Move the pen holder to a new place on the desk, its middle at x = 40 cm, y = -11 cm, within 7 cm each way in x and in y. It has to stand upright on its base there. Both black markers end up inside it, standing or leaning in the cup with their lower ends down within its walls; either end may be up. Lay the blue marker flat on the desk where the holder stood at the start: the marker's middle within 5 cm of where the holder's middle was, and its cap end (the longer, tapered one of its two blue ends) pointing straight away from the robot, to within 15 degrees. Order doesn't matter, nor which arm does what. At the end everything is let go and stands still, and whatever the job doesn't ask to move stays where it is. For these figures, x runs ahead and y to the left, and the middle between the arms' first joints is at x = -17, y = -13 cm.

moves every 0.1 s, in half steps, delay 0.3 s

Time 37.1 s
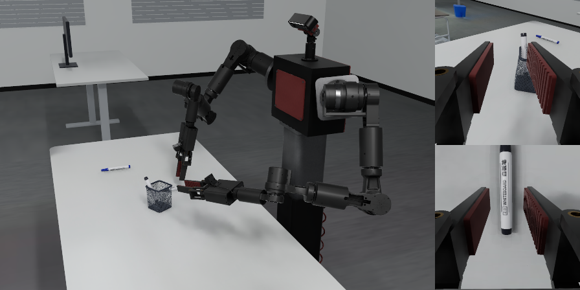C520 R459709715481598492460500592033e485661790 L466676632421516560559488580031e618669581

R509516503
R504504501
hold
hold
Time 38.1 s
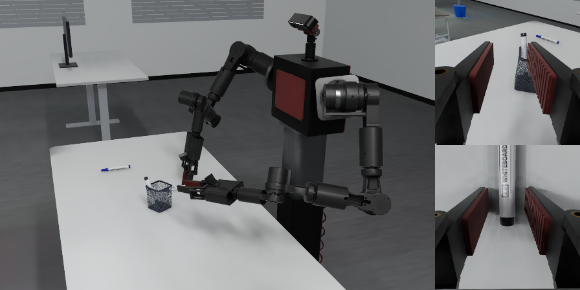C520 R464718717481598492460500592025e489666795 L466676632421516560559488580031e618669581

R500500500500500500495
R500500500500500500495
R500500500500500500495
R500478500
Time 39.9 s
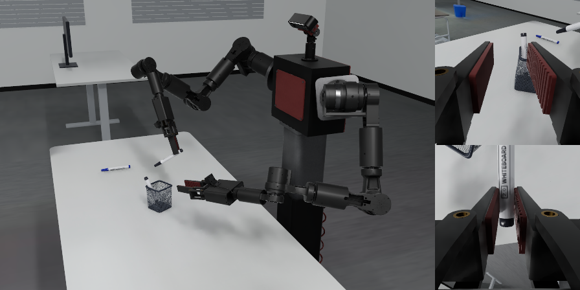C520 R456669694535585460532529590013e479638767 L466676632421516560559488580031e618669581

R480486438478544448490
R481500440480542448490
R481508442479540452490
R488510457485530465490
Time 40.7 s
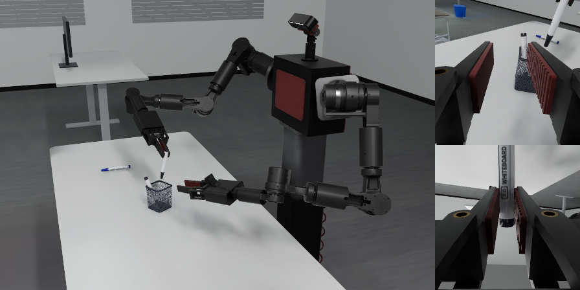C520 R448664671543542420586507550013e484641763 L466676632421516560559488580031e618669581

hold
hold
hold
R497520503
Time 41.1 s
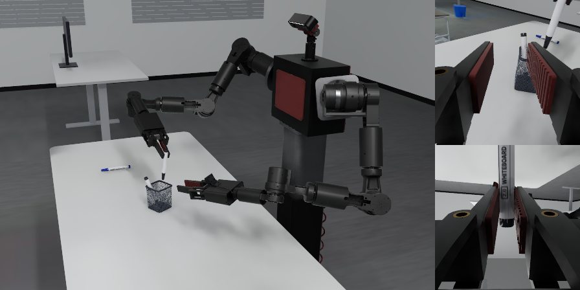C520 R449664671543540419587505549013e485643764 L466676632421516560559488580031e618669581

R494540506
R489570513
R486590516
R486592516
R486586514
R492558510e486512527
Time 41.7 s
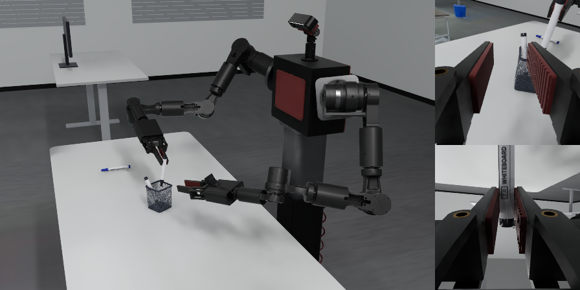C520 R446676673542540419587506549013e484646767 L466676632421516560559488580031e618669581

R495536507e488510521
R499518504
R499506502
hold
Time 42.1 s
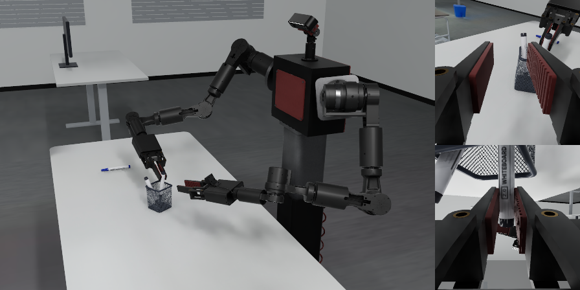C520 R444689674543540419587506549013e482648772 L466676632421516560559488580031e618669581

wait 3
R497494508498500499520
R493490512498500499520
R485476529500500500518
R477462541500500500505
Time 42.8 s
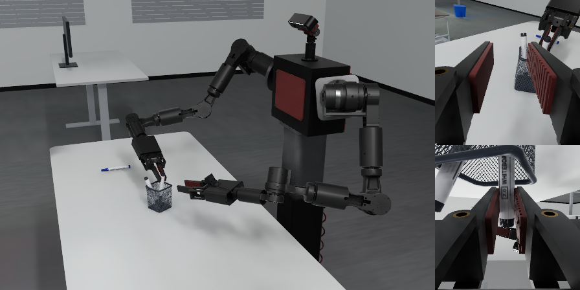C520 R444690675543540419587505548014e481649773 L466676632421516560559488580031e618669581

R468438554
R464422566
R468434552
R480456533
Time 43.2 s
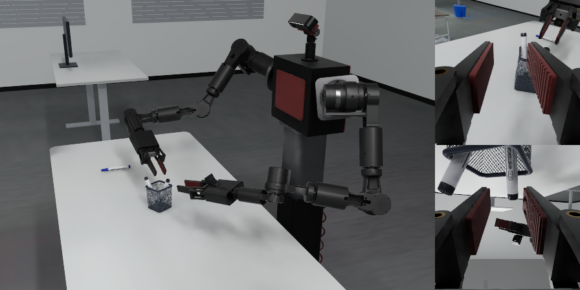C520 R440682683543540419587505549031e479648775 L466676632421516560559488580031e618669581

R490476516
R496492505
hold
hold
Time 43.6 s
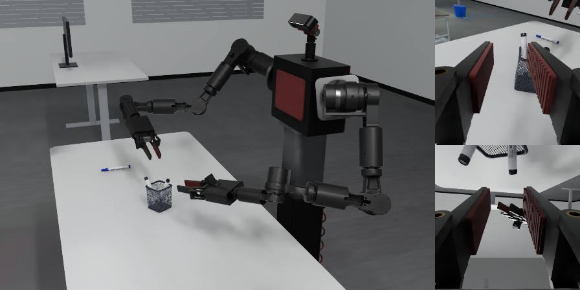C520 R436672691543540419587506549031e475646777 L466676632421516560559488580031e618669581

hold
hold
hold
hold
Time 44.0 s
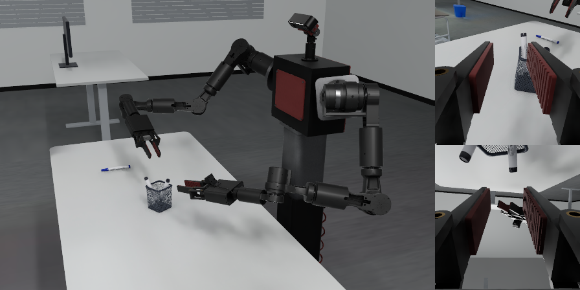C520 R436672691543540419587506549031e475646777 L466676632421516560559488580031e618669581

hold
hold
hold
hold
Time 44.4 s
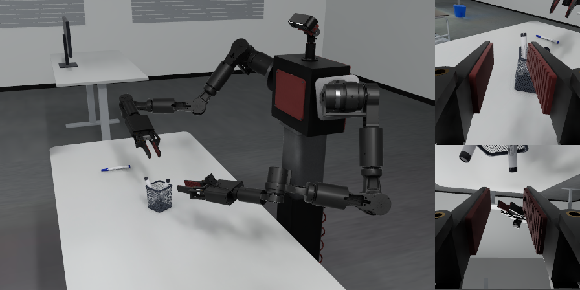C520 R436672691543540419587506548031e475646777 L466676632421516560559488580031e618669581

hold
hold
hold
hold
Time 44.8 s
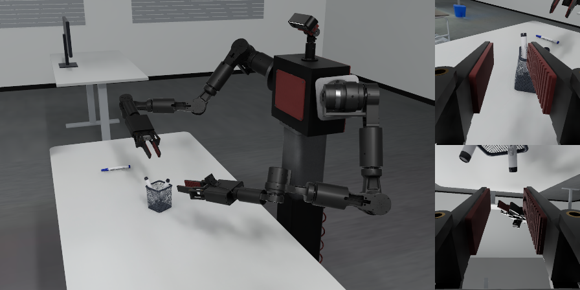C520 R436672691543540419587506548031e475646777 L466676632421516560559488580031e618669581

done
